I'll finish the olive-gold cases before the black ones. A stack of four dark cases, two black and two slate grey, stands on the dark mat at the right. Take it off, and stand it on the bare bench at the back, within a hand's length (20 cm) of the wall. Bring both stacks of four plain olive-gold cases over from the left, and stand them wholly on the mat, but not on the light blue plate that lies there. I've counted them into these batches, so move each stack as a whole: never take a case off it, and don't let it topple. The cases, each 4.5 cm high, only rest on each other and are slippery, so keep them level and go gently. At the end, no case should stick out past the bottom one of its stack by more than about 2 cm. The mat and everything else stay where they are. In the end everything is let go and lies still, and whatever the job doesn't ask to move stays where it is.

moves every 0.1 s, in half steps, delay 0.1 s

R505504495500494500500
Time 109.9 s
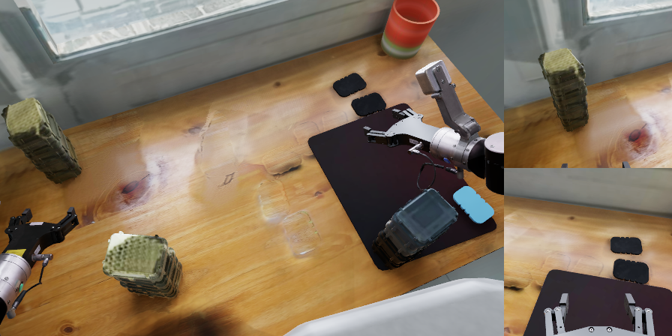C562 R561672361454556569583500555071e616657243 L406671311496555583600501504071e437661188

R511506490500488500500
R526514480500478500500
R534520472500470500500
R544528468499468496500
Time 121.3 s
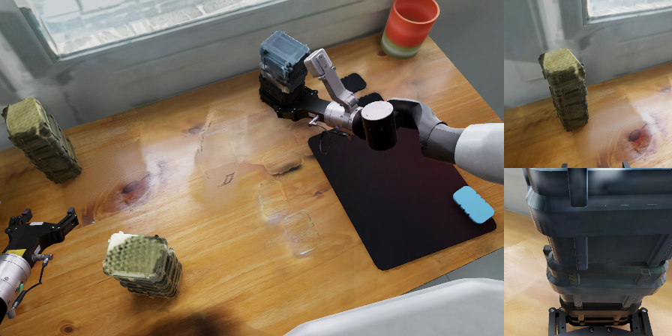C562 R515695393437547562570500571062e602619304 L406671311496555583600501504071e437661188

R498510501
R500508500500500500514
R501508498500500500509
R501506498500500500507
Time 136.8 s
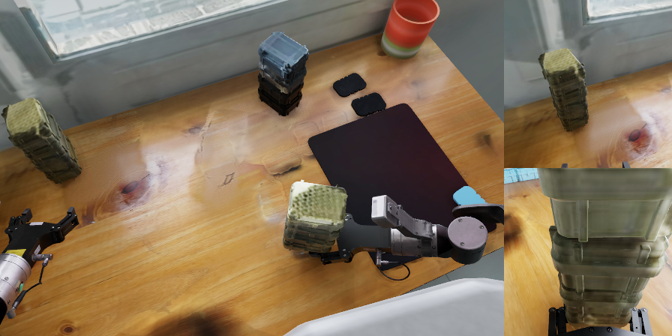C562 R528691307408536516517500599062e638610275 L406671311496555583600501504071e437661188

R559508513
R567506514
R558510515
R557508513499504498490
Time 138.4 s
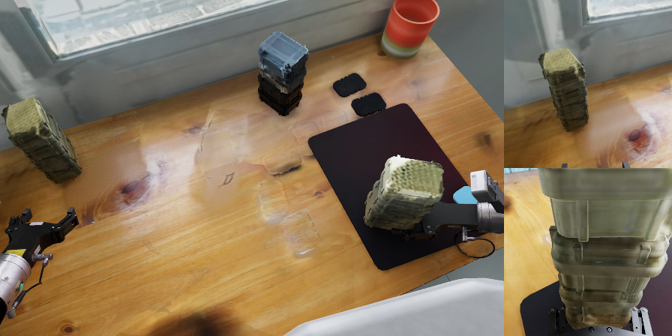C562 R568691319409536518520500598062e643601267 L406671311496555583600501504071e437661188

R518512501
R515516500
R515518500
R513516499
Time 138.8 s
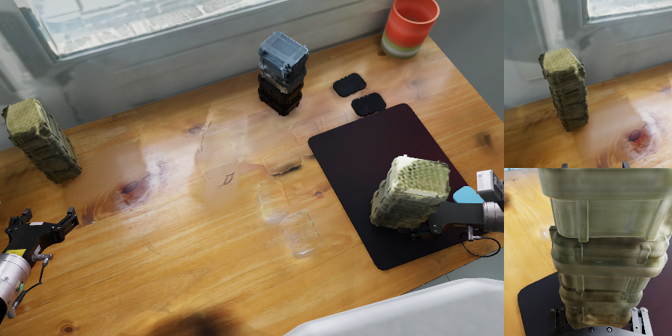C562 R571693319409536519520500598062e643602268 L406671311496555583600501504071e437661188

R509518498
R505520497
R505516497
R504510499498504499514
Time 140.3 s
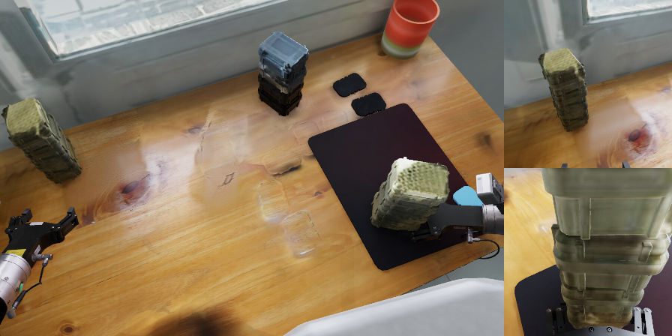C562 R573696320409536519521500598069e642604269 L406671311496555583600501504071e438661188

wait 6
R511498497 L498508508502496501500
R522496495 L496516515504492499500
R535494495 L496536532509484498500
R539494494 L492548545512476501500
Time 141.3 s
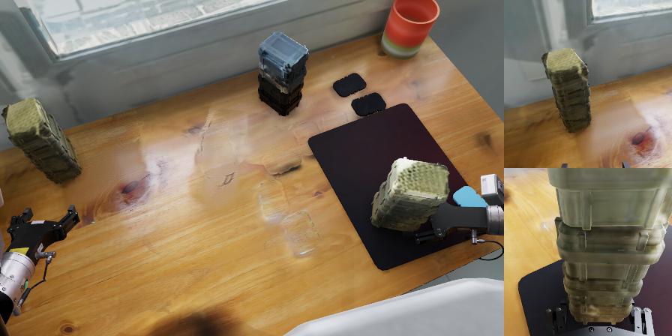C562 R575696319409536519520501598069e642603268 L405673314491553584600502509071e441662190

R528498495 L503538534509484498500
R535496495 L503538536509484498500
R546492490 L490544545512478501500
R548494492 L502546540511482499500
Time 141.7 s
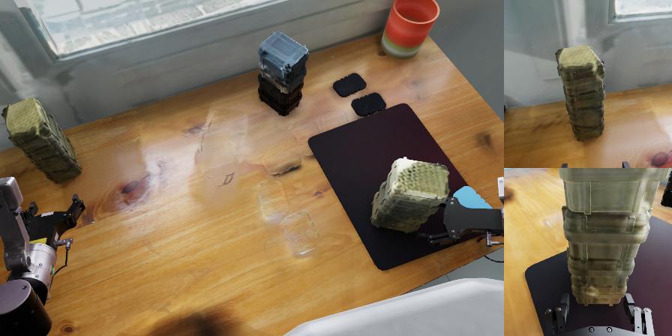C562 R582694317409536519520501598069e643602267 L403681321477546586597502524071e451667195

R553488489 L498544539510480501500
R561480489501502498500 L495546544512478501500
R554484492 L503540536508484500500
R536474495501500496500 L503526521504492499500e499500512
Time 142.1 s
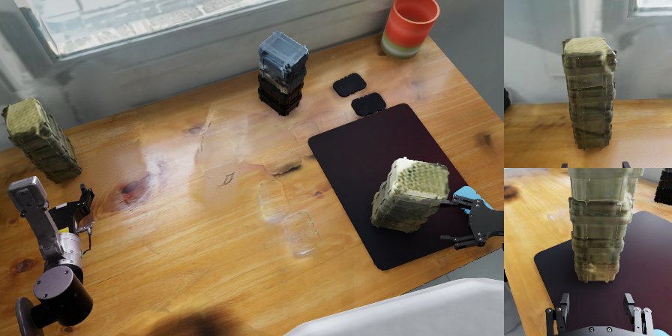C562 R592692315409537519521501598069e644599265 L401690329464539585592501538071e460669202

R524466496501500496500 L500512515504496501500e485498502
R518462503501500496500 L497510510501496502500
R512468501 L500508508
R512472503502500499500 L502506507
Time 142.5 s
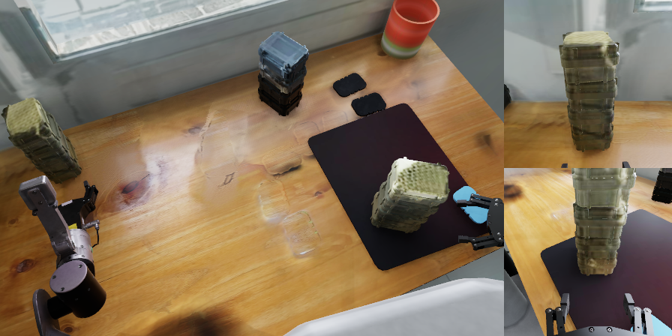C562 R597687313410540518521501598069e645594261 L401693332461537584591501542071e460669204

R507480504 L501504504500498500500
R503484503502500499500 Le483498495
R501484502 Le477498492
R503480505501500498500
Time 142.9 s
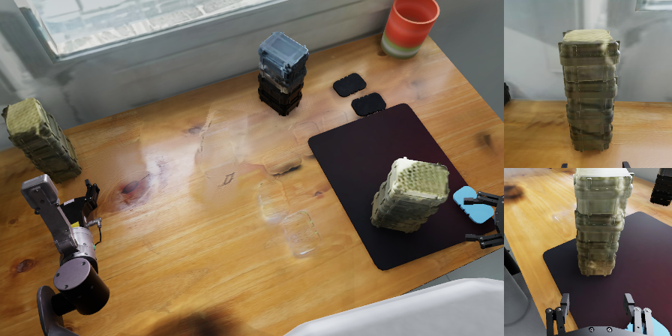C562 R599683313410541519521501598069e645592259 L401693333460536584590500543071e459669204

R503480505
R503480505
R501488502
R499492504
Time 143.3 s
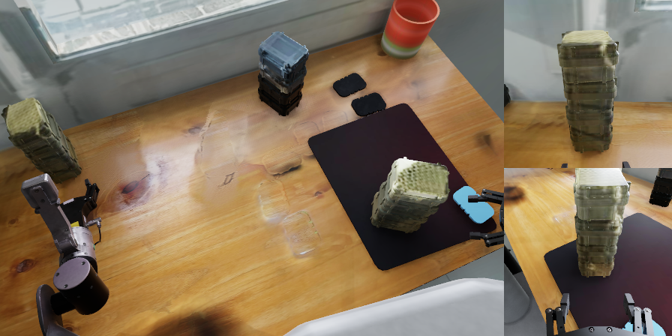C562 R600681313411542518521501598069e646590258 L401693333460536584590500543071e458669204

R499494504
R499494504
R499496504
R499496504
R499496504
R499496504
R499496504
R499496504
R499496502
R499498502
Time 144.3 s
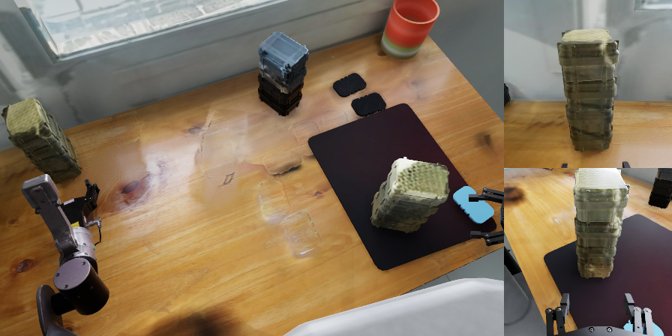C562 R600680313411541518521501598069e646589257 L401693333460536584590500543071e458669204

hold
hold
L497502505
L493506511
L487508526
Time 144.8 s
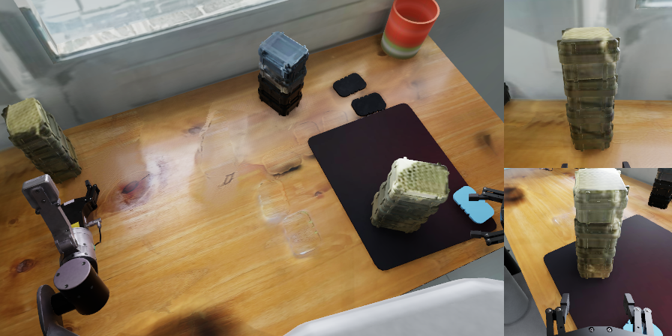C562 R600680314411541519521501598069e646589257 L401694333460537584590500543071e458669205

L482512537
L479508542
L479504542
L480498542e474490536
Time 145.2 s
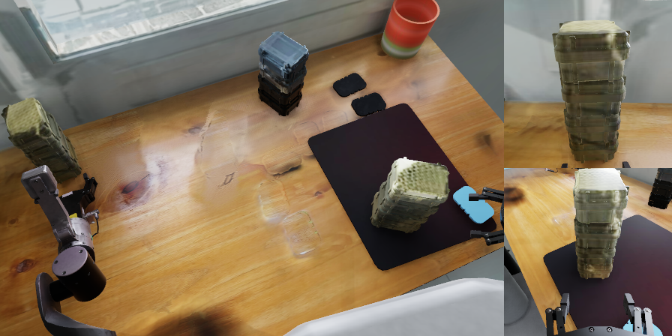C562 R600680314411541519521501598069e646589257 L397697339460537584590500543071e455668211

L483496539e474490535
L483494535
L485496531
L489496526
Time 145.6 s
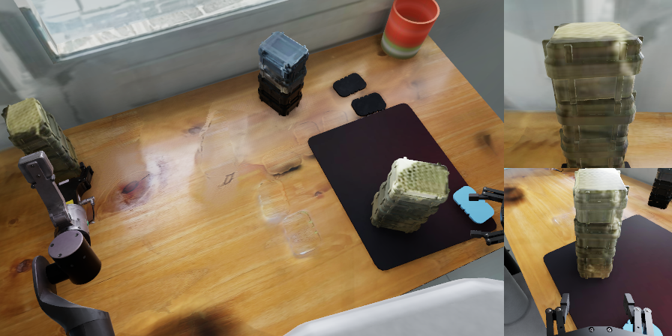C562 R600680314411541519521501598069e646589257 L394698346460537584590500543071e451667217

L492496521
L493494517
L495494511
L498494508502500501460
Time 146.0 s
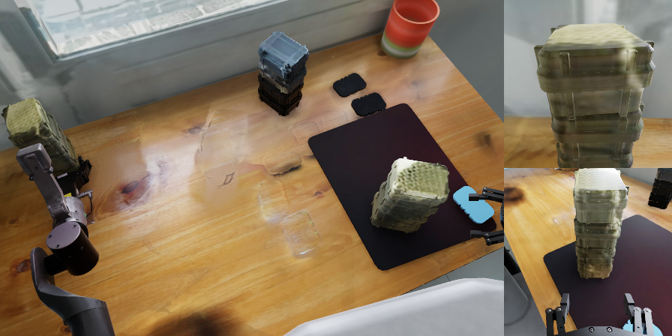C562 R600680314411541519521501598069e646589257 L392698349460537584590500543071e450666221

L499496504502500501460
L499496502502500501460
L501496502500500500460
L501496502500500500460
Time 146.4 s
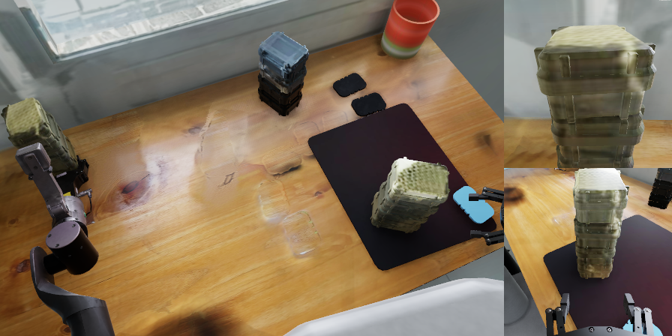C562 R600680314411541519521501598069e646589257 L392698350459536584590500543062e449666221

L501492502
L501486502
L501482502
L499478504
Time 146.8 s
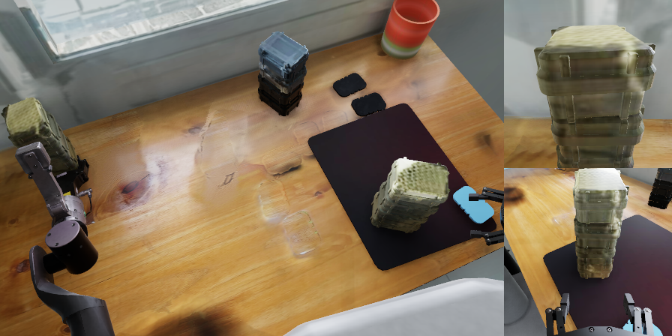C562 R600680314411541519521501598069e646589257 L392697350460537583590500543062e449666221

L499480504
L497484503
L497486503
L497488503
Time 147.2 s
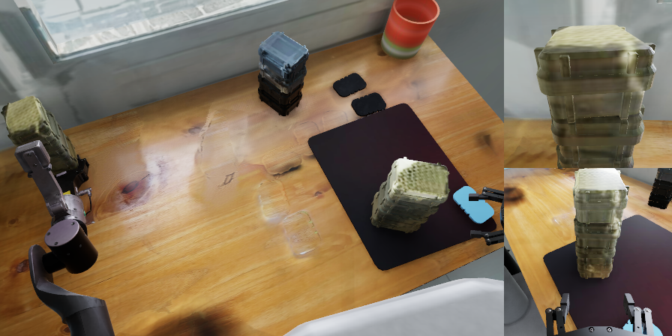C562 R600680314411541519521501598069e646589257 L392696350460537584590500543062e450666221

L497488503
L497486503
L497488503
L497488503
L497488503
L497488503
L497488503
L499488504
L499490504
L499494504
L499496502
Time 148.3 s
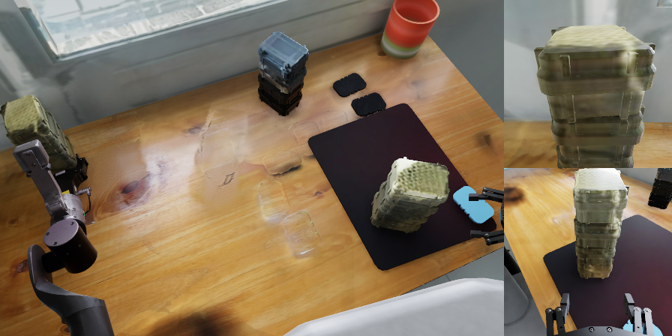C562 R600680314411541519521501598069e646589257 L392695350460537584590500543062e450666221

L499496502
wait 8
L506500502500502500490
L512500501
L529500501500508500490
L546504500500510500490
L562508500498514501490
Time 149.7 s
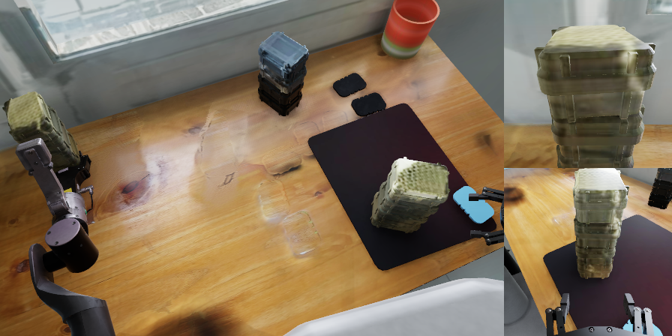C562 R600680314411541519521501598069e646589257 L396694351462536585591500541062e450666220

L574508501498516501490
L549506501498512499490
L548508500498512499490
L562506500500514500490
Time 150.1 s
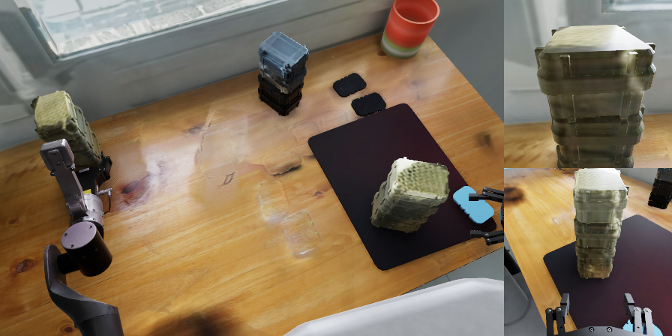C562 R600680314411541519521501598069e646589257 L407694351470536588595500532062e452667217

L558506499498512499490
L558506499498512499490
L566504501500516500490
L558508501500514500490e495500486
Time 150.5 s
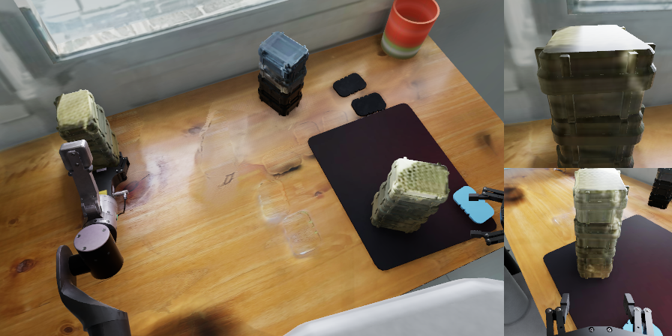C562 R600680314411541519521501598069e646589257 L418694352478536591597500524062e453668215

L558506501498512499490
L565506499498514501490
L558506499498512499490
L558506499498512499490
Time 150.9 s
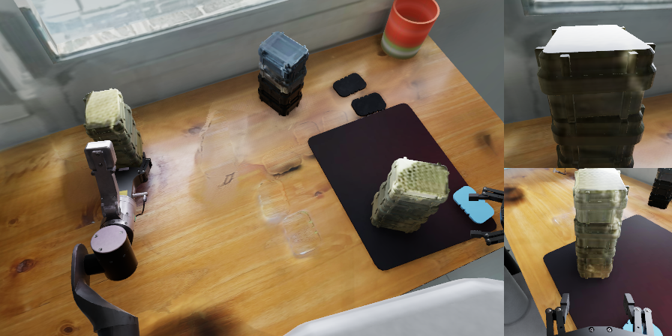C562 R600680314411541519521501598069e646589257 L430694352486536592599500514062e453668213

L568504501500516500490
L560506501500514500490
L558506499498512499490
L568504500498516499490
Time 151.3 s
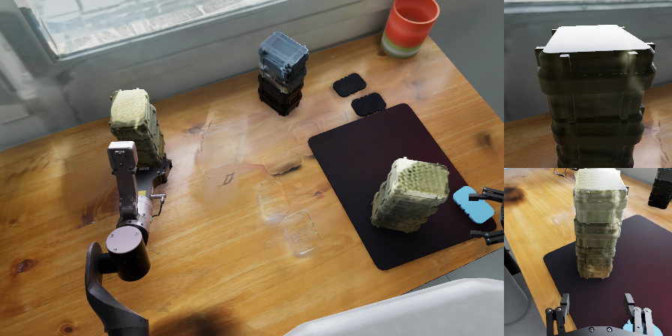C562 R600680314411541519521501598069e646589257 L441694353495536593600501506062e454668212

L560506499498514499490
L556506500500512500490
L568506501500514500490
L562506500498512499490
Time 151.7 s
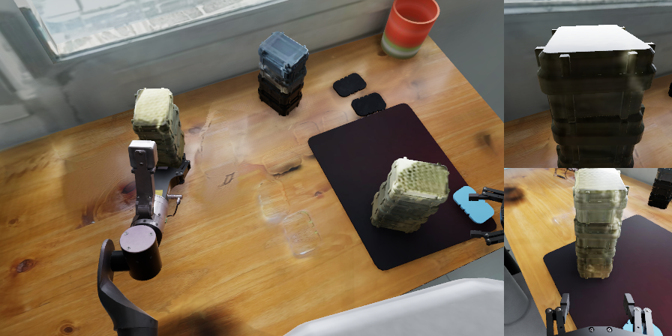C562 R600680314411541519521501598069e646589257 L453694354503536593600501496062e454668213

L560504499498514499490e491498502
L568502501500516500490e490498506
L553502502500512500490
L554504500500512500490
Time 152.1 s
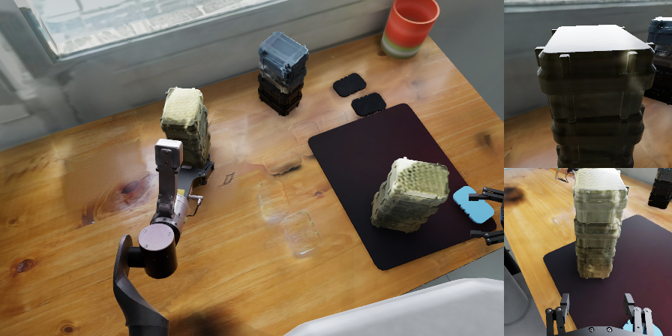C562 R600680314411541519521501598069e646589257 L465694354512536593599500487062e454668213

L566504501498516499490
L560504501498514499490
L555504502500512500490
L566506501500514500490
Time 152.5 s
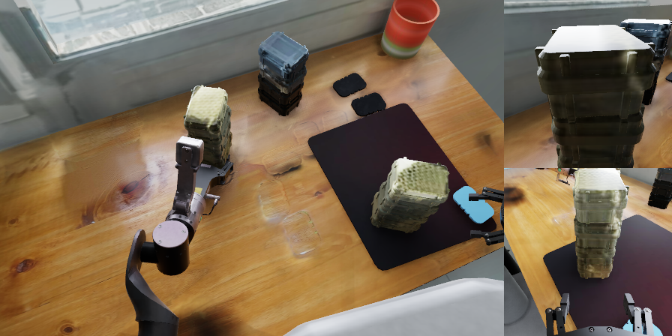C562 R600680314411541519521501598069e646589257 L476694354521536591597500478062e455668215

L560506501498512499490
L558504501498512499490
L566504501498516499490e494496521
L558504501498514499490e491494518
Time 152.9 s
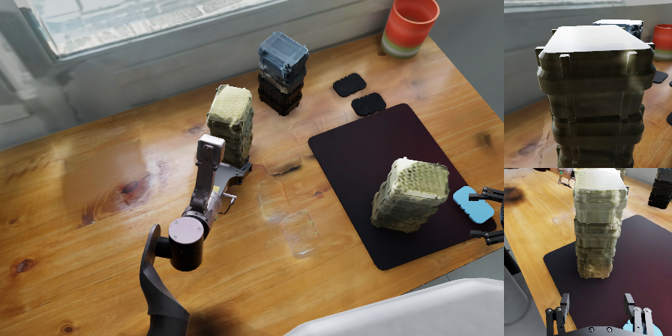C562 R600680314411541519521501598069e646589257 L488694355529536589595500469062e456668218

L553502502499512502490
L564500502499514502490
L558500501500512500490
L558498501500512500490
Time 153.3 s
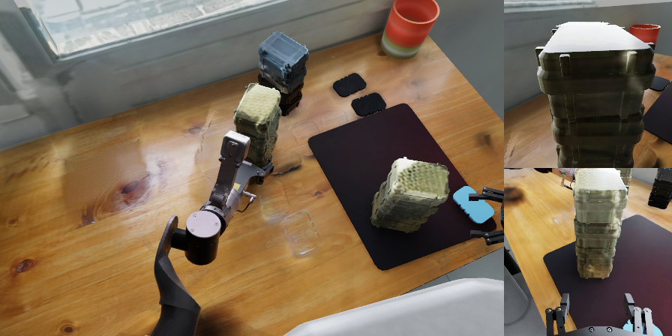C562 R600680314411541519521501598069e646589257 L500694355537536586592501460062e456667222

L566500501498516499490
L560496499498514499490e495492526
L555500502500512500490e495490528
L562506502499516502490
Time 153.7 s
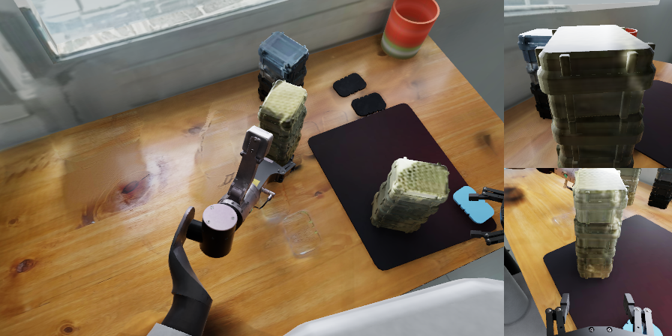C562 R600680314411541519521501598069e646589257 L511692356545536582588500452062e457666226

L554504500498512499490
L558500501500512500490
L568504501500514500490
L558502499498512499490e502488532
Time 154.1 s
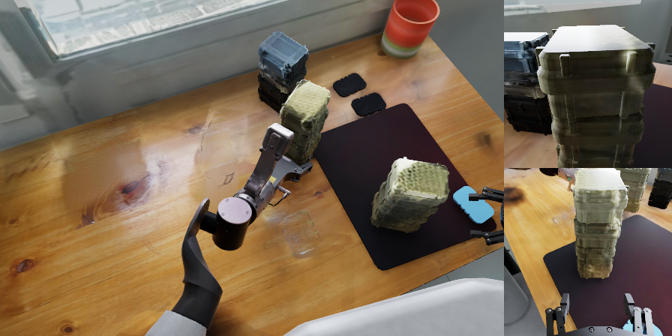C562 R600680314411541519521501598069e646589257 L523693356552536577583501444062e458664231

L556502500498512499490e499484535
L561506504499516502490
L556504500499514502490
L556500500500512500490
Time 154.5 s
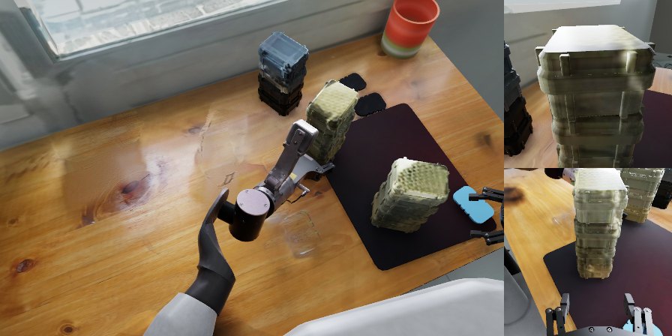C562 R600680314411541519521501598069e646589257 L535693357560536572577500436062e460662238

L553504502500512500490
L550504499500510500490e508482533
L539504500499508502490e502482532
L533508500499508504490
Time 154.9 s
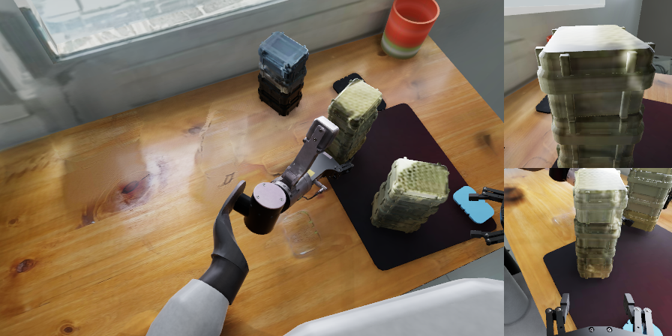C562 R600680314411541519521501598069e646589257 L545692357565535568572500431062e463659243

L531506500498508499490
L521502499
L511510499
L511514499500502500490e496490515
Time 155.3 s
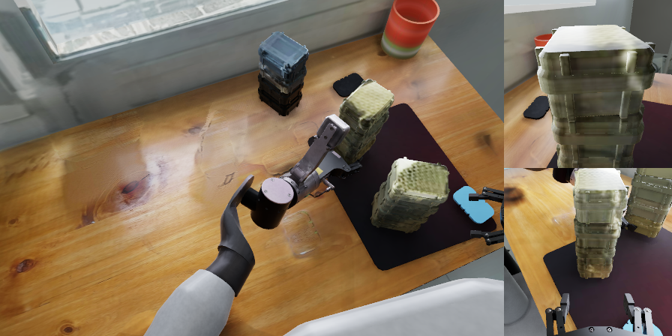C562 R600680314411541519521501598069e646589257 L549693357567536565569500428062e464657247

L513516497e495486517
L506516500
L502518501
L502518499
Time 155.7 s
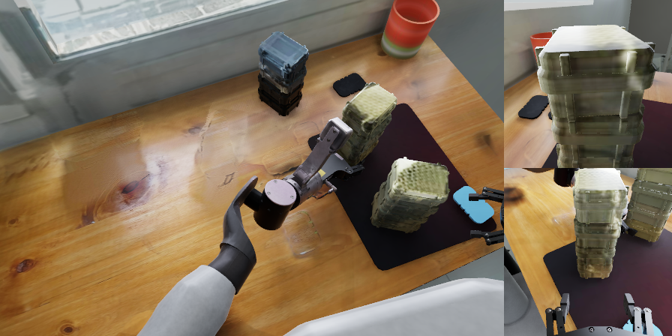C562 R600680314411541519521501598069e646589257 L551695357568535564569501427062e464655249

L502514499
L502510499498502501514e496492509
L503504497498502501509e494492509
L498502499499500502508
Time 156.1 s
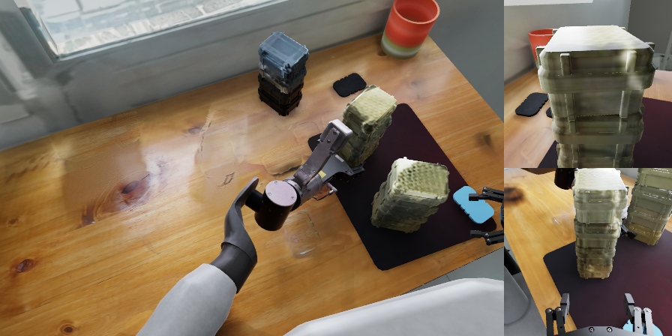C562 R600680314411541519521501598069e646589257 L552696357569535564568500427065e464655250

L497512497
L497514495
L497514495
L497514495
L497514495
L497514495
L497514495
L497512497
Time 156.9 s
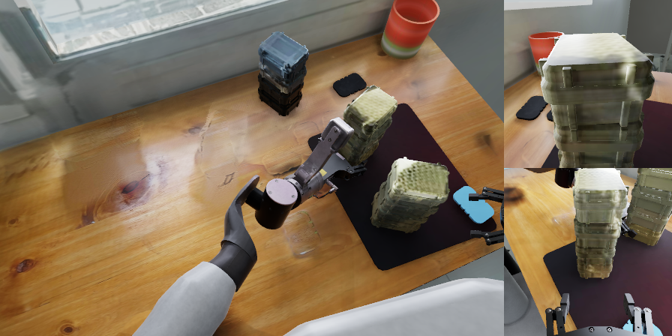C562 R600680314411541519521501598069e646589257 L552695358568535564568501427070e464654250

L497510497
L498506499
L498504499
hold
